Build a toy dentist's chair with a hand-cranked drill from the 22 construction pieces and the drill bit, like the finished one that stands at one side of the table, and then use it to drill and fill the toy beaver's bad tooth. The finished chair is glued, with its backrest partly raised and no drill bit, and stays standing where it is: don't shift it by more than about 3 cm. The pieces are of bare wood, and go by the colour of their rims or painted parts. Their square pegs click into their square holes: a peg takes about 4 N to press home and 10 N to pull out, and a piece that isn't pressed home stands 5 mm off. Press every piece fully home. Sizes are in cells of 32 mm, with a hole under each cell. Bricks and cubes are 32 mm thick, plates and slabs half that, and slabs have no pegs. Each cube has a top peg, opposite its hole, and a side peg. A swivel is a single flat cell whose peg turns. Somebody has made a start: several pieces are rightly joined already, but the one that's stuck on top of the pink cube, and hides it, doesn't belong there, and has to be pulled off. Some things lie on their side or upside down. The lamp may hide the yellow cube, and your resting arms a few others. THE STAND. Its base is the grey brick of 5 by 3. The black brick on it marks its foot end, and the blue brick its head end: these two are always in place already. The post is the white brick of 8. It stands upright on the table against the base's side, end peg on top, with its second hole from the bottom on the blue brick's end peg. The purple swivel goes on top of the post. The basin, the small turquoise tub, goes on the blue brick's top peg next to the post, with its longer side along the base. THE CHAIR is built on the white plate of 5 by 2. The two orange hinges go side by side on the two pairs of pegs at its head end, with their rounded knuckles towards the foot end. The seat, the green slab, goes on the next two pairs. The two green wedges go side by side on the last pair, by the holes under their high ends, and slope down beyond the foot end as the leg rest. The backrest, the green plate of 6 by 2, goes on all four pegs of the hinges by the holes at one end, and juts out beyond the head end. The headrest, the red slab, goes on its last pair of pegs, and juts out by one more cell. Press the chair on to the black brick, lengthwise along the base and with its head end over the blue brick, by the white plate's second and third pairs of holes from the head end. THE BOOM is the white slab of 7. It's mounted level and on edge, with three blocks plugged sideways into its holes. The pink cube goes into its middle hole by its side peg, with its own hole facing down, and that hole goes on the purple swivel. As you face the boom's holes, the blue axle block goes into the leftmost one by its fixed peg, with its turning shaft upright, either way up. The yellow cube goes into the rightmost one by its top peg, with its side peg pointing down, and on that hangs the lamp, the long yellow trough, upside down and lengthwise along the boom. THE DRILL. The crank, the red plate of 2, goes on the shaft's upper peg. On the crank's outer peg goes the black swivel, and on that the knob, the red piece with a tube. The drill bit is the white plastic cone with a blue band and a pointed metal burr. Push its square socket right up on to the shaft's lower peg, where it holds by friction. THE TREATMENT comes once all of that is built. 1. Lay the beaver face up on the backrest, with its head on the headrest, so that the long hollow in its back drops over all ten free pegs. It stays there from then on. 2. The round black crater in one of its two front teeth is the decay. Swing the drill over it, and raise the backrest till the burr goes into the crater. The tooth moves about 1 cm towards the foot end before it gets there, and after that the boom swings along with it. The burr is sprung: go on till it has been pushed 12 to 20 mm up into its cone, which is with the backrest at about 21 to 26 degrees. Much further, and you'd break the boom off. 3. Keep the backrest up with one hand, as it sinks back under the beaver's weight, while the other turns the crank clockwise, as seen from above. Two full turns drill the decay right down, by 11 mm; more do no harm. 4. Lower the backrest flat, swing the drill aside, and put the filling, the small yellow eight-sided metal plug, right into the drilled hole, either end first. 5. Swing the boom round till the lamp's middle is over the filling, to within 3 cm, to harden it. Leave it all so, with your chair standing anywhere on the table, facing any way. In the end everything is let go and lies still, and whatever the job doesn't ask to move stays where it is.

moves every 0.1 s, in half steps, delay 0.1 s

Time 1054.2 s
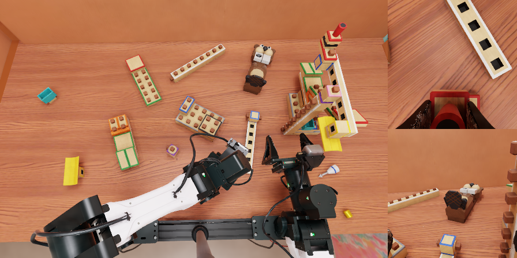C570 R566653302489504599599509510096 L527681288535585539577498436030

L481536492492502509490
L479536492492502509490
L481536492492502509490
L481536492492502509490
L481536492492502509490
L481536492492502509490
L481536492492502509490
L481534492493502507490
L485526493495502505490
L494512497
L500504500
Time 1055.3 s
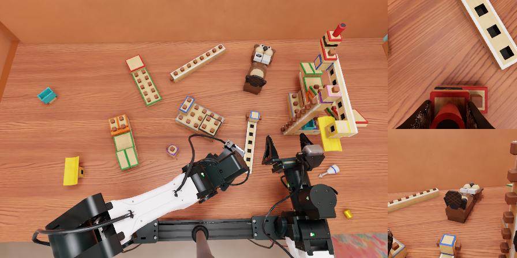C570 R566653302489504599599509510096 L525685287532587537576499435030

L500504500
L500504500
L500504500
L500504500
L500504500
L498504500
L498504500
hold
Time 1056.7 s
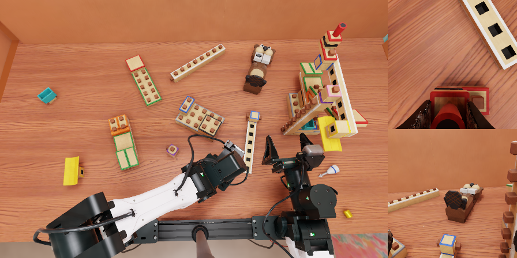C570 R566653302489504599599509510096 L525686287532587537576499435030

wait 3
L502502500
L502504500
L500506500498498500490
L498506498496496499490
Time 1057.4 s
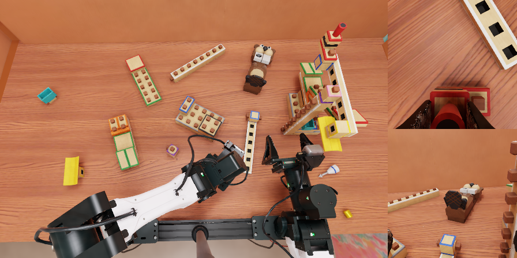C570 R566653302489504599599509510096 L525687287533587537576499435030

L500506498500502502490
L502506498502508502490
L500506500503508505490
L496508499503506505490
L494508499498496502490
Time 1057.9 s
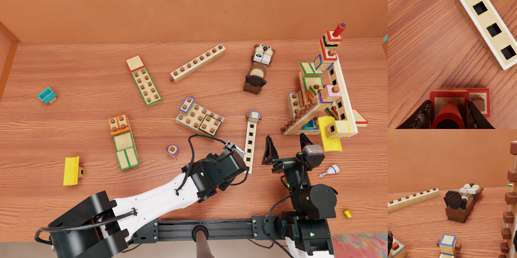C570 R566653302489504599599509510096 L525687287533587537574500433030

L493510497494488499490
L494510497496492501490
L494510497498496502490
L494510497
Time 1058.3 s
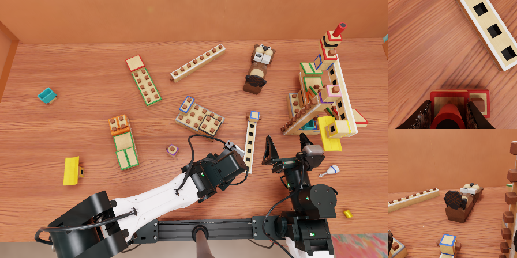C570 R566653302489504599599509510096 L525687287533587537575499434030

L494510497
L494510497
L494510497
L494510497
L494510497
L494510497
L495510495
L496500497
L496490497
L498480498
L502468500498500498490
L507458503
L519442510504500489490
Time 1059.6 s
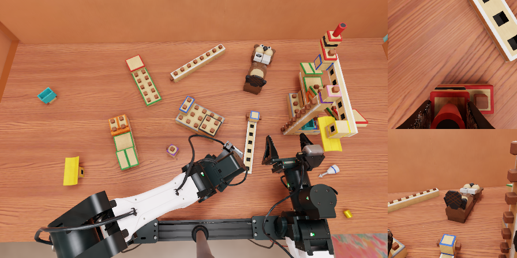C570 R566653302489504599599509510096 L523688286529589535575501434030

L522440512507500487490
L526440513509500485490
L528442515509500485490
L528442515509500485490
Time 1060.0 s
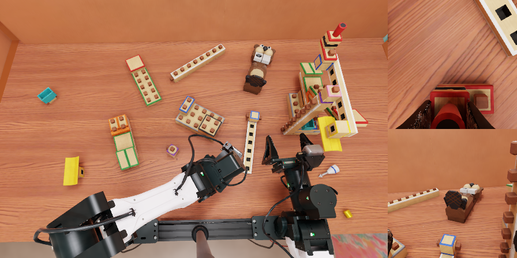C570 R566653302489504599599509510096 L522688286528590534575502434030

L528442515509500485490
L528444515507500485490
L528444513507500485490
L528444513509500485490
L528444515509500485490
L528444515509500485490
L528444513509500485490
L528444513507500485490
L528444513507500485490
L528444513509500485490
L528444515509500485490
L528444515509500485490
L528444513507500485490
L528444513509500485490
L528444515509500485490
L528444515509500485490
L528444513507500485490
L528444513507500485490
L528444515509500483490
L528446515509500483490
L528446515509500485490
L526446515509500485490
L528446515509500485490
R500510500493498497500 L528446513509500485490
R502520502485498493500 L528446513509500485490
R500534500474494489500 L528446513507500485490
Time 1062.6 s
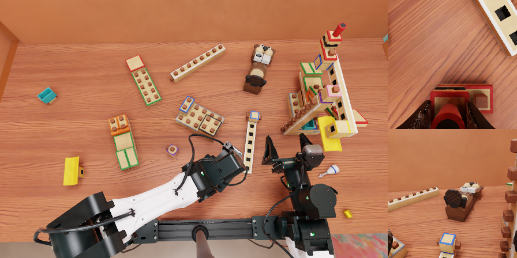C570 R566655302489506599599509510096 L522687286528590534575502434030

R498536500468490486500 L528446513507500485490
R495532495466486486500 L528446513507500485490
R491532492464482485500 L528446515509500485490
R490532490464478487500 L528446515509500485490
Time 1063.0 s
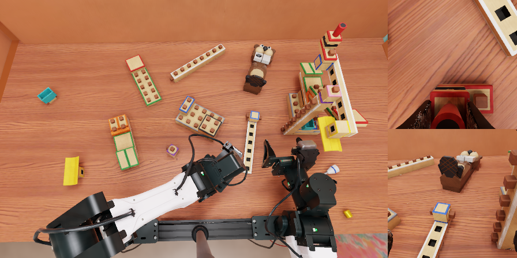C570 R567665302489530595599506510096 L522687286528590534575502434030

R488530488465476491500 L528446515509500485490
R488528486466476496500 L528446513509500485490
R491526484467478500500 L528446513509500485490
R508522487473492503500 L522454510507500487490
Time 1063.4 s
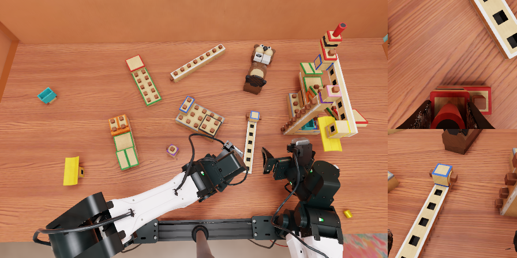C570 R568674299483554583599507515096 L523686286529589534575501434030

R524520490477504504500 L519462508504500489490
R539514489480518507500 L517466507504500491490
R545510488480526507500 L517464507506500491490
R551500487482530509500 L517464509506500491490
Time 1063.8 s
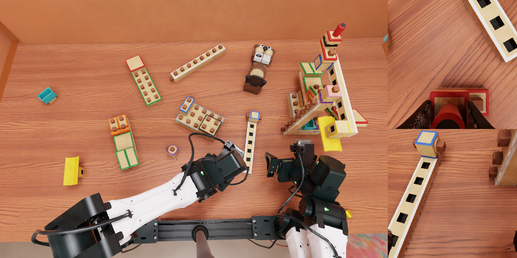C570 R572680295486567573599512508096 L523685286530589535575501434030

R557496486482534511500 L517464509506500491490
R556498482479528514500 L517464507504500491490
R549502479478520518500 L517464507504500491490
R523508476478502522500 L517464507506500491490
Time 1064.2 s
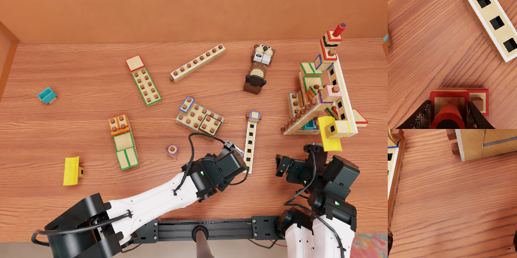C570 R582683291494577564597519486096 L523685286530589535575501434030

R503512474477488524500 L517464509506500491490
R478510478483474525500 L517466509506500491490
R467508482489466526500 L517466507504500491490
R456502484494462529500 L517466507504500491490
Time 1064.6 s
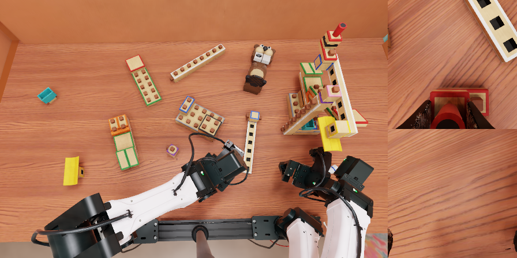C570 R582688283481586547593531481096 L523685286530589535575501434030

R454498485496462532500 L517466507506500491490
R453490489502464533500 L517464509506500491490
R453486491506466536500 L517466509506500491490
R454480493509470538500 L517466507504500491490
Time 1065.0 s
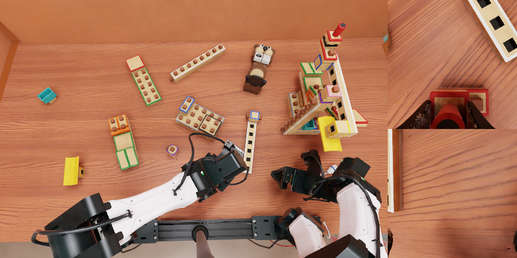C570 R574691278456584533587549491096 L523685286530589535575501434030

R456474496513474541500 L517466507504500491490
R461466501517478542500 L517464507506500491490
R464462506520482544500 L517464509506500491490
R471458513524486545500 L517466509506500491490
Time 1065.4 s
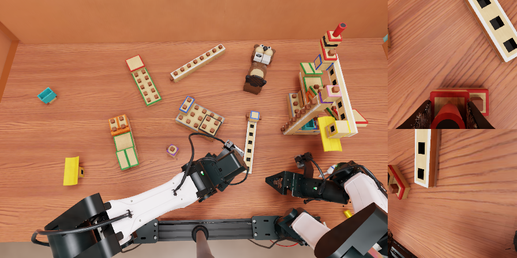C570 R566688273433571523572569498096 L523685286530589535575501434030

R475456516524492545500 L517466507504500491490
R481454523526498544500 L517466507504500491490
R489452526527504542500 L517466507506500491490
R498458530526508535500 L517464509506500491490
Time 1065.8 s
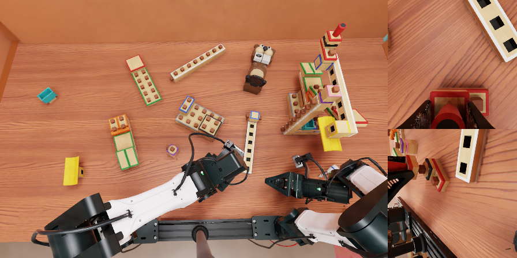C570 R561682273416549521551586503096 L523685286530589535575501434030

R505466529525510527500 L517466509506500491490
R505478525522508514500 L517466507504500491490
R507486520517506505500 L517466507504500491490
R505490515512506502500 L517466507506500491490
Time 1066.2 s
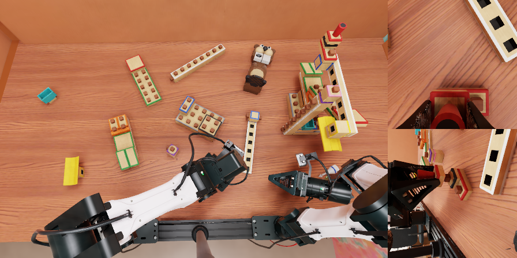C570 R560678275410535526538592509096 L523685286530589535575501434030

R506492511507506503500 L517464509506500491490
R504492509506504503500 L517466509506500491490
R504494509504504503500 L517466507506500491490
R504494509504504503500 L517466507504500491490
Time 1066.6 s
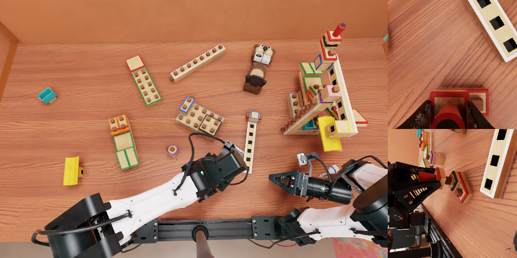C570 R561678275410534528538592511096 L523685286530589535575501434030

R504494509504504503500 L517466507504500491490
R504494509504504503500 L519466508504500491490
R502494509504504503500 L517466509506500491490
R502494509504504503500 L517466509506500491490
R503494507 L517466509506500491490
R503496507 L517466507506500491490
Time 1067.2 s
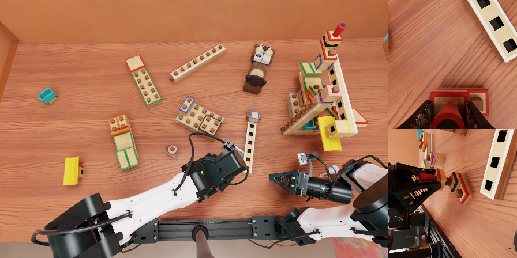C570 R561678276410534528538592511096 L523685286530589535575501434030

R503496507 L517466507504500491490
R503496507 L515470507504500491490
R503496507 L513474505503500493490
R503496507 L511476506503500493490
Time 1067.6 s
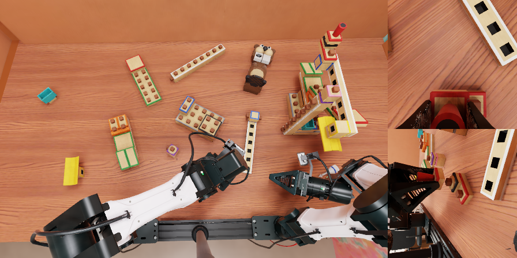C570 R561678276410534529538592511096 L524684287531588536575500434030

R501496504 L511476506503500493490
L511476506503500494490
L511478506503500494490
L511478506503500494490
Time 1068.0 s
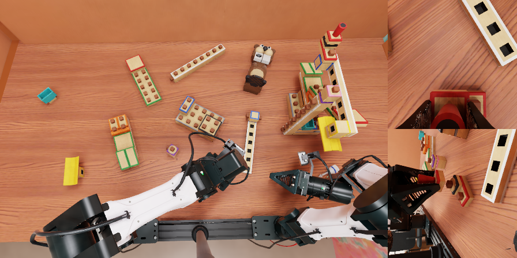C570 R561677277410533530538592511096 L524683287531588536575500434030

L509478504503500494490
L509480504503500494490
L509478506503500494490
L509478504503500494490
L502488500
L496494497
L491502494501500496490
L483510491
L481516490
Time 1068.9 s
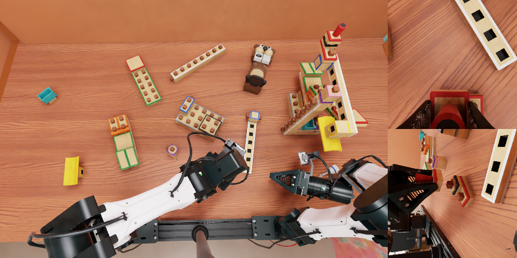C570 R561677277410533530538592512096 L525682287533587537575499434030

L481514490
L483512491
L483512491
L485512491500500498490
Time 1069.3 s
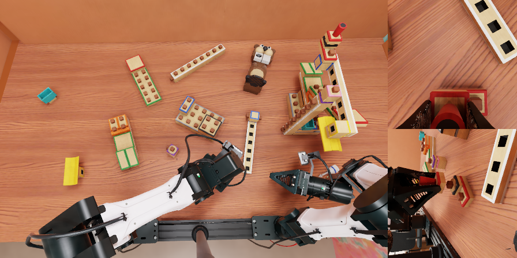C570 R561677277410533530538592512096 L523684286533587537575499434030

L489512494
L493512495500502498490
L495508495
L491510494
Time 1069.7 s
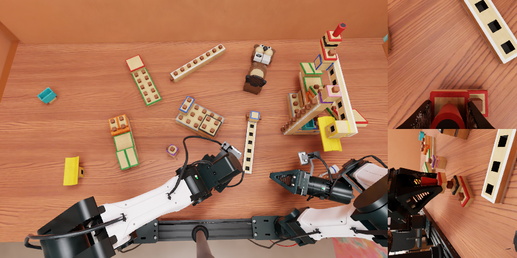C570 R561677277410533530538592512096 L523685286535586537575498434030

L491508494
L491508494
L491508494
L491508494
L491508494
L493504497
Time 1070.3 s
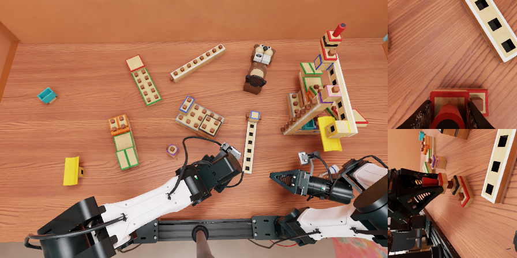C570 R561677277410533530538592512096 L523686286535586537575498434030

hold
hold
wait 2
L498504500
L498508498
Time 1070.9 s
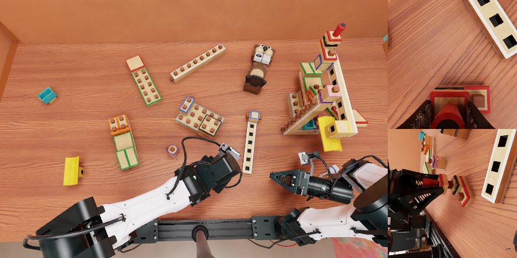C570 R561677277410533530538592512096 L522686285535586537575498433030

L498508498
L498506498
L500506498498498500490
L500506498496496499490
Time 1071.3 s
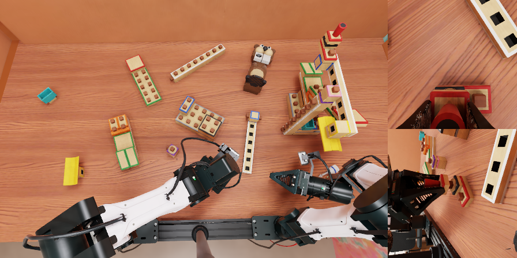C570 R561677277410533530538592512096 L522687285535586537575498433030

L502506498500502500490
L502506500504506503490
L500506502503506505490
L496508501503504505490
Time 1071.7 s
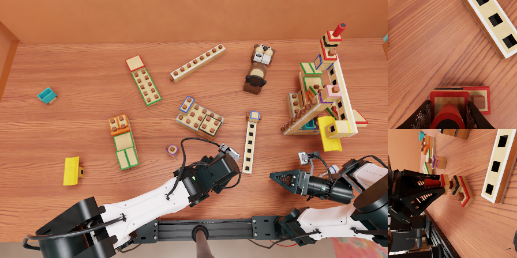C570 R561677277410533530538592512096 L522687285536586537574498432030

L496508499500496502490
L494510499494490499490
L496510497496492501490
L498508498498496502490
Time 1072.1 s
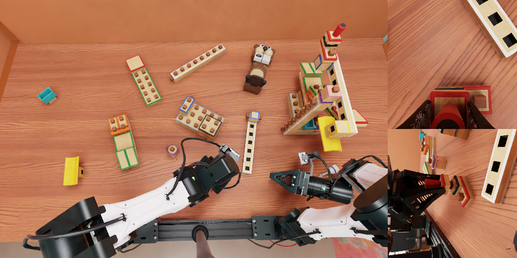C570 R561677277410533530538592512096 L522687285536586537573499432030

L498508500
L498508498
L498508498
L498508498
L498508498
L498508498
L498508498
L498508498
L498508498
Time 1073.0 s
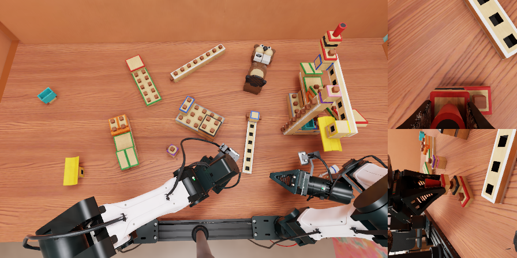C570 R561677277410533530538592512096 L522687285536586537574498433030

L498508498
L498506500
L498504500
L498504500
L498504500
L498504500
L498504498
L500504498
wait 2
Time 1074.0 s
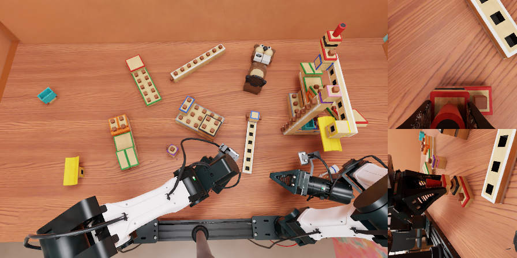C570 R561677277410533530538592512096 L522688285535586537574498433030

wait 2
L494510497497500504490
L489518494497500506490
L486524489497500507490
L482532486494500511490
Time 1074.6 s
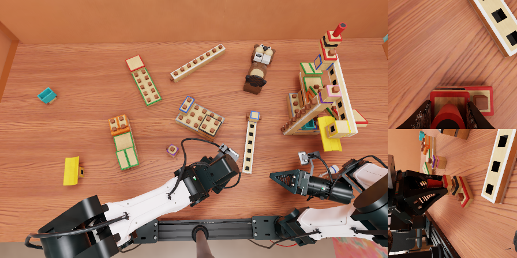C570 R561677277410533530538592512096 L522688285535586536574498433030

L477540483493500513490
L473546479491500515490
L468550476491500517490
L466554473490502519490
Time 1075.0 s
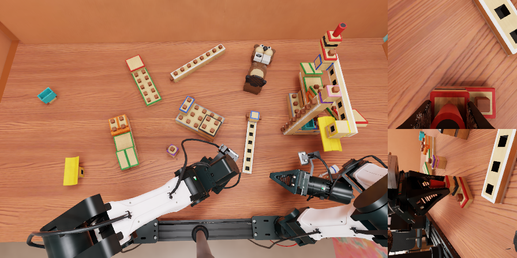C570 R561677277410533530538592512096 L521690285534587536575499434030

L461562470488502522490
L459566468488502522490
L457570468485500524490
L455570467482500519490
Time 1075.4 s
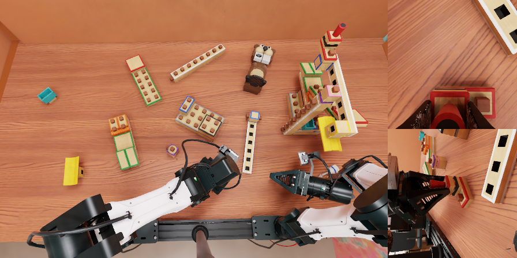C570 R561677277410533530538592511096 L521690285533587537575499434030

L457566470481500515490
L455566469487502516490
L456568465491502517490
L458568466491504525490
